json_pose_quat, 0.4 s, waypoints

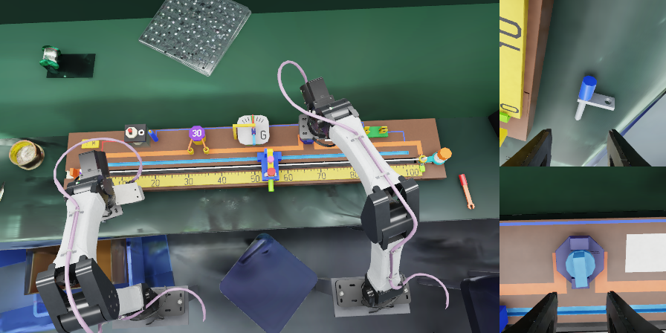R 454 -175 112, 25 -2 -97, -2 -100 1, 32. L 272 418 88, 4 29 -96, -94 -31 -13, 34. Camera 81 24 1084, 27 -1 -96, -5 -100 0
{"right": {"position": [0.454, -0.175, 0.112], "rotation": [0.007, 0.992, -0.009, 0.124], "gripper": 0.032}, "left": {"position": [0.272, 0.418, 0.088], "rotation": [0.131, -0.806, 0.573, 0.070], "gripper": 0.034}}

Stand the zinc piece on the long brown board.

{"right": {"position": [0.454, -0.175, 0.113]}, "left": {"position": [0.270, 0.420, 0.071], "rotation": [0.146, -0.734, 0.644, 0.161]}}
